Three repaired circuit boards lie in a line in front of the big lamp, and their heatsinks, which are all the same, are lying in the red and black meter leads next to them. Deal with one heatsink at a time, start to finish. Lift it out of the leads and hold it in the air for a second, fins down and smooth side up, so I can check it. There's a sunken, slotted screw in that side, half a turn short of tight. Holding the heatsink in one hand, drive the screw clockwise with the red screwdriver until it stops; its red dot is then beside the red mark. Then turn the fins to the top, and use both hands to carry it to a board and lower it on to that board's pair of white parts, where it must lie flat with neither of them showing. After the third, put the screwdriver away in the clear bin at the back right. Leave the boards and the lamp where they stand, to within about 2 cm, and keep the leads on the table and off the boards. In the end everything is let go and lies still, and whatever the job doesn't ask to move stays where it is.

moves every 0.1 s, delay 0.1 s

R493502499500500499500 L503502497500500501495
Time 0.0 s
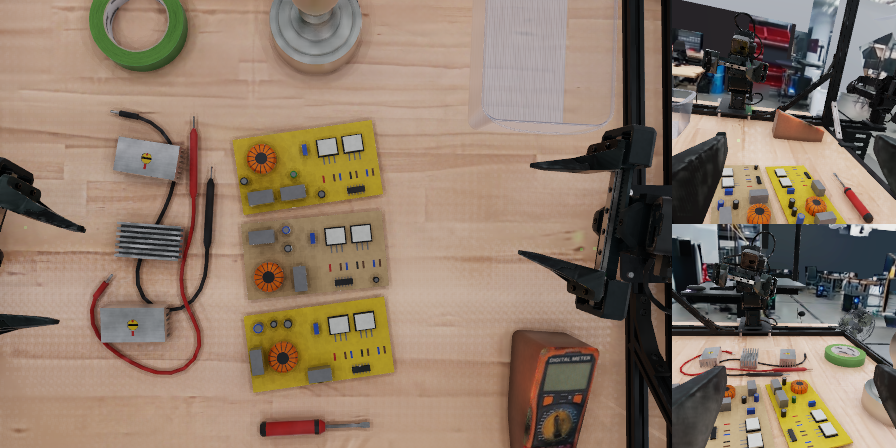C587 R549624257401500515515495599080 L444621242598494481480485403080

R486504499500500498500 L506505494501499503495
R475508499499500496500 L510509489501498505491
R468510498499499494500 L514511485502498506494
R472508498499499495500 L512510487502498506500
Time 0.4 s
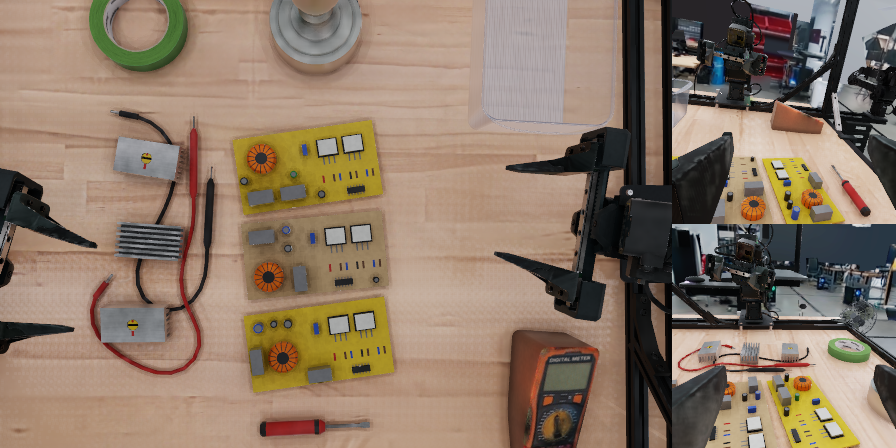C587 R541627256401505515515495599080 L448624237598501482482484403070

R471508497499499495494 L513510486502498506494
R468512497499500494494 L516514483502498508494
R467509498499500495500 L516513483502498507500
R467511498499499495500 L516513483502498507494
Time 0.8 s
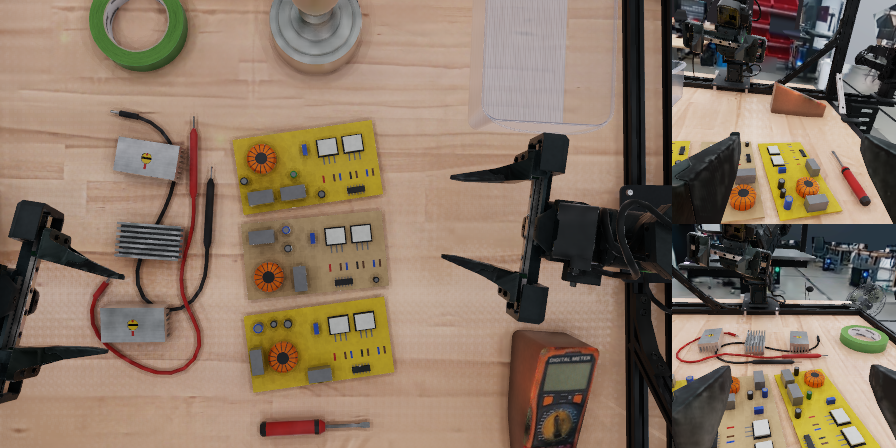C587 R528632255402514514514495599075 L453628230598510484486486402065

R466511498498499494500 L516514481502499508494
R468511497498500494500 L516513481502499508500
R467511498499500494500 L516515482502498508494
R466511497499499494500 L517514482503498508494
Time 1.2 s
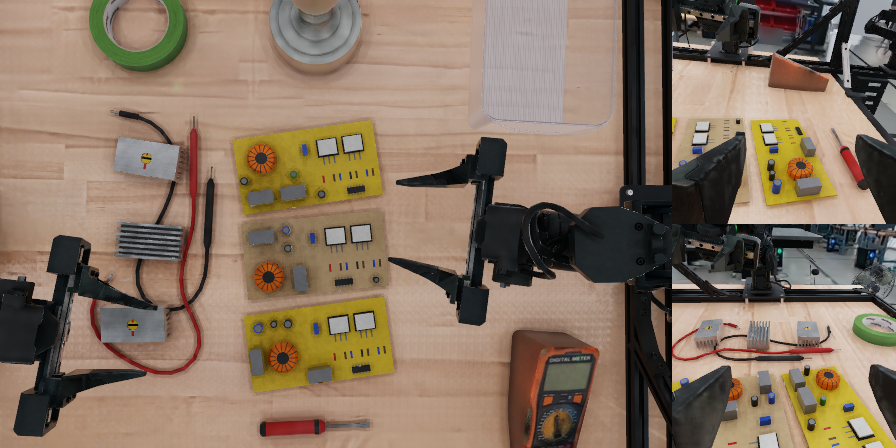C587 R515636254403523513513496599075 L460635223596523486488489401057

R467510498499499495500 L516513483502498508500
R467510497499499494495 L516513482502498508494
R466512497499499494495 L516514481503498508495
R468511497499499494500 L515514482503498508500
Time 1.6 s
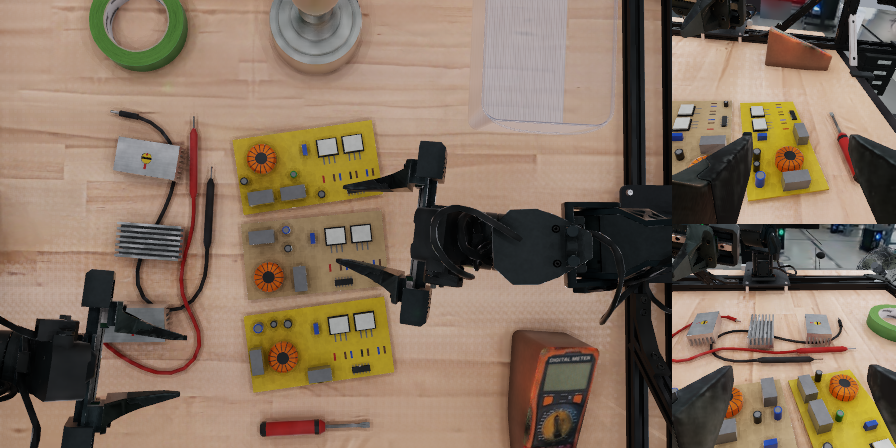C587 R502641254405530512512497599070 L466640215594534489492490401049

R468511497499500494500 L516513483502498508494
R466511497499500494500 L516514481502498508494
R468511498499499494500 L515513482502498507500
R468511498499499494500 L515514482503499508494
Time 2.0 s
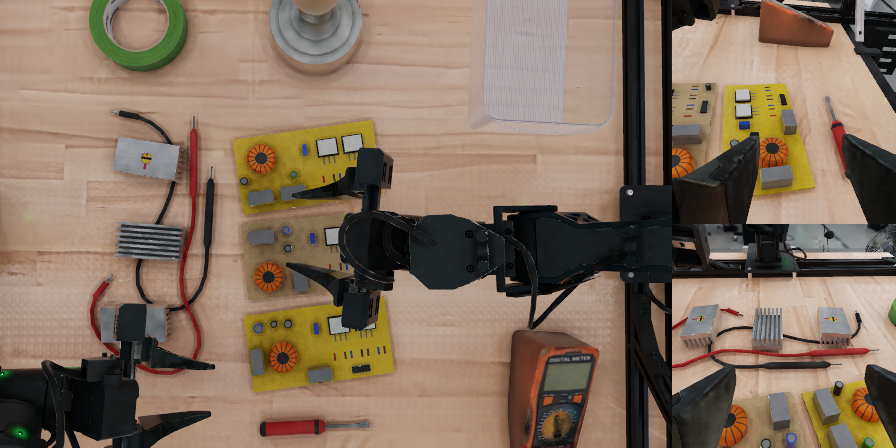C587 R489645252408538511511497599070 L472646207590544492495493400044

R466512498499500494500 L517515482503499508494
R468512498499500494500 L516514483502498508500
R468511497499499494494 L515513482502498508494
R466512497499499494494 L516513481503498508494
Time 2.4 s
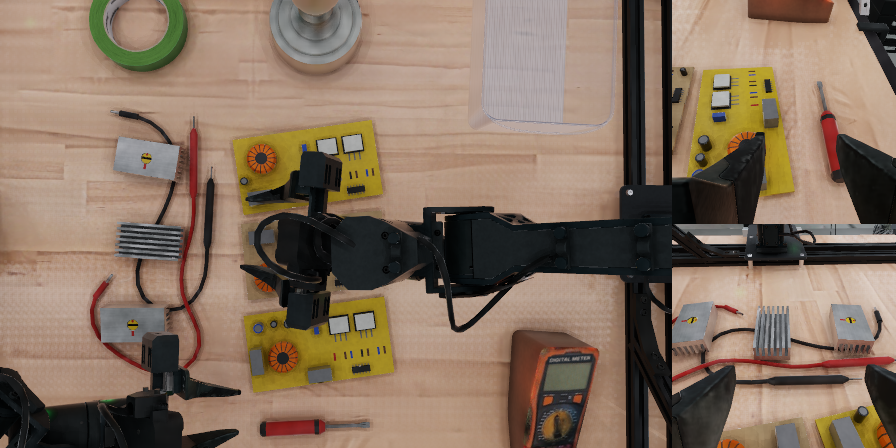C587 R476649252411545510510498599068 L479651200584553496498495400036

R467511497499499495500 L516513482503499507500
R472509499499500495500 L513511486502499506500
R478509499499500495500 L510509489501499505500
R481507498499499496500 L508507491501499504500
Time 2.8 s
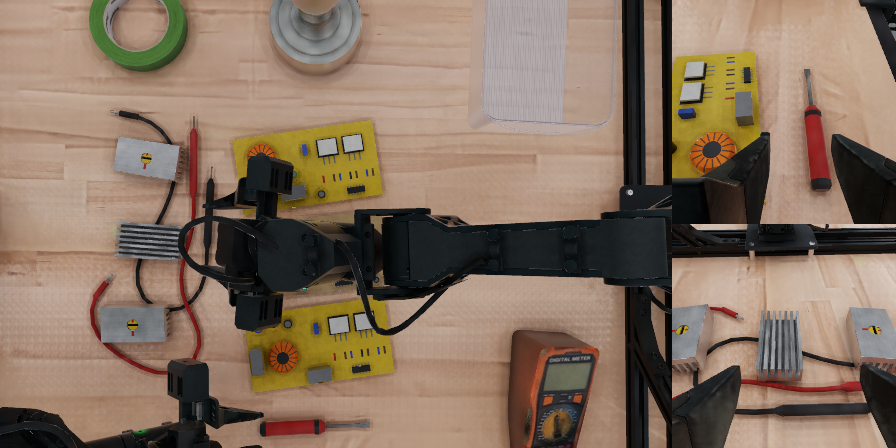C587 R465653251415552509509499600065 L484656193580561499500498400033

R485506499 L506506493501499503500
R488504499500500498500 L504505495501500503500
R492505500 L503504497
R493504500499500498500 L503503497501499502500
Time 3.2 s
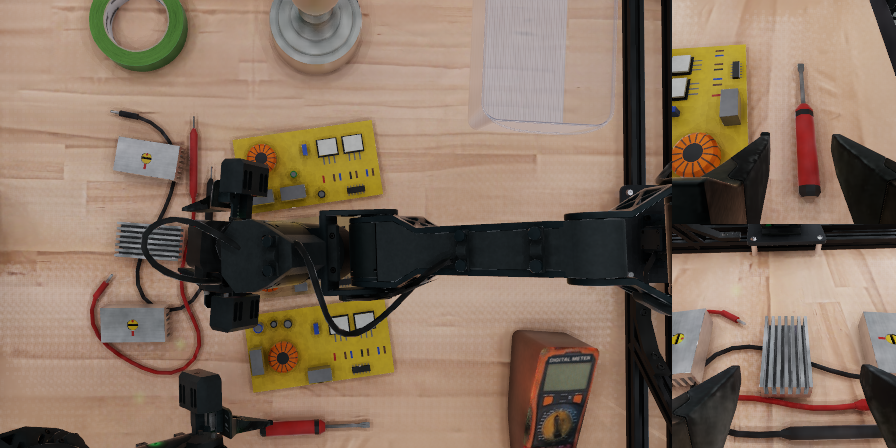C587 R460655250416554508508499600065 L486657191577563500500499400033

R494505500 L503503498
R494503500 L503502498
R495503500 L502503499
R496503500500500499500 L502502499500500501500
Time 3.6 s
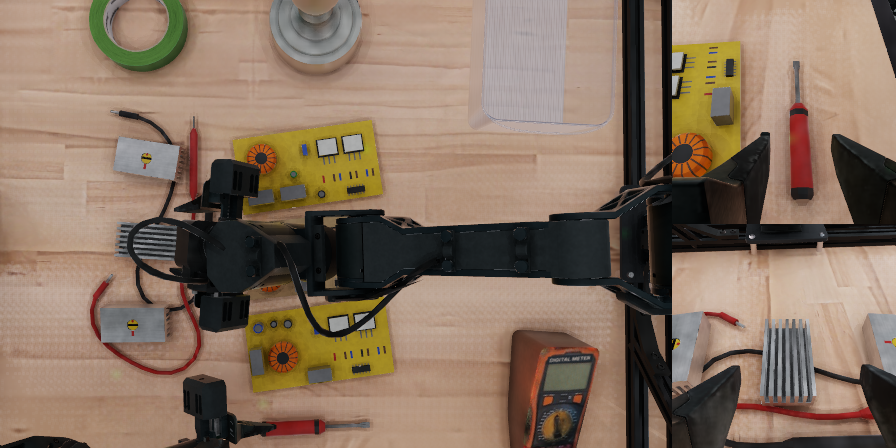C587 R457656250417555507509500600065 L487658190577564501501500400033

R495503500 L502502499
R496503500500500498500 L502502499501500501500
R498503500
hold
